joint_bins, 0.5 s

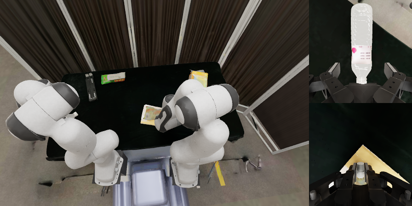R joints 3 2 19 -172 -2 174 128, 277 -131 29, 0 1 -100, -52 86 1, 14. L joints 31 0 18 -150 20 149 -145, 271 594 119, -12 13 -98, 74 67 0, 85. Camera -175 -42 1151, 47 0 -88, 2 -100 1

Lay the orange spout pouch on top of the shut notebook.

128 126 128 127 119 126 135 116 128 128 128 128 128 128 128 255
